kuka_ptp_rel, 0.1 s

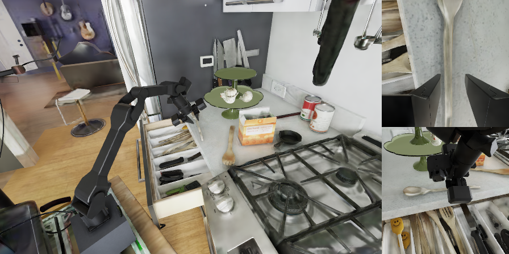R joints 19 141 125 -47 13 -44, 563 155 47, 48 -7 -87, 75 -48 45, 26. Camera 46 -485 544, 51 67 -54, 76 -65 -9

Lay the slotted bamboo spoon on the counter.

PTP_REL {A1 0.27, A2 -1.11, A3 -1.38, A4 0.26, A5 0.11, A6 0.86}
GRIP(26.2)
